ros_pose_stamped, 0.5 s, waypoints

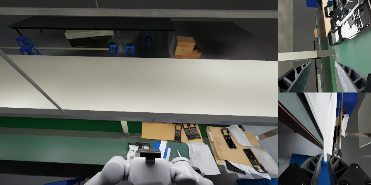R 39 -580 20, 49 -85 -21, 11 -18 98, 8. L 98 276 137, 89 -40 -21, -19 9 -98, 45. Camera -58 56 1340, 65 2 -76, 4 -100 0
right_pose: {position: {x: 0.0387, y: -0.5801, z: 0.0202}, orientation: {x: 0.750, y: 0.202, z: 0.160, w: 0.609}}
right_gripper: {position: 0.0076}
left_pose: {position: {x: 0.0982, y: 0.2759, z: 0.1368}, orientation: {x: -0.421, y: 0.653, z: -0.527, w: 0.345}}
left_gripper: {position: 0.0455}

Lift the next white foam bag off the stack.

right_pose: {position: {x: 0.0514, y: -0.5776, z: 0.0990}, orientation: {x: 0.731, y: 0.211, z: 0.173, w: 0.626}}
right_gripper: {position: 0.0000}
left_pose: {position: {x: 0.0981, y: 0.2757, z: 0.1367}, orientation: {x: -0.420, y: 0.653, z: -0.527, w: 0.345}}
left_gripper: {position: 0.0456}
